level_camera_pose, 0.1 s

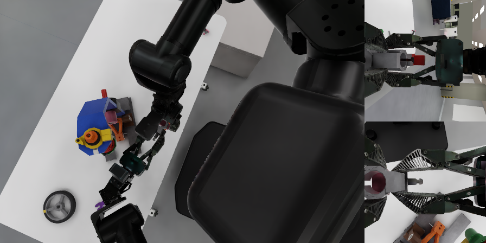R -64 800 135, -14 97 -18, -83 -1 56, 44. L -82 768 107, 55 20 81, 83 1 -56, 26. Camera 958, 0 98 18, 100 0 0
R484700284486597482417499556044 L480692277555520581583501444026

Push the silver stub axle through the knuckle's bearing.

R484700284486597482418498557059 L480692277555519581583501444000
